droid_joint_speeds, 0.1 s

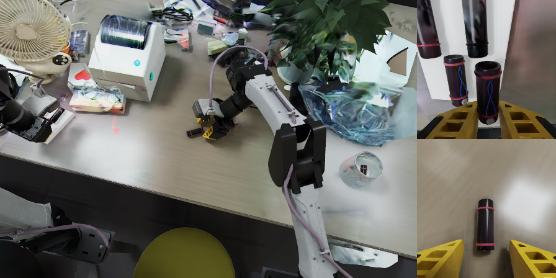R joints 27 155 137 -77 -45 -96, 384 36 19, -38 61 -70, 85 53 -1, 44. L joints 36 95 58 -47 0 48, 243 481 43, 9 7 -99, -19 -98 -9, 18. Camera 24 -7 698, 43 3 -90, 20 -98 7

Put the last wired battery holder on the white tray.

[0.00, 0.00, -0.03, 0.04, 0.00, 0.00, 0.52, -0.01, 0.05, -0.03, 0.06, -0.02, -0.01, 0.96]
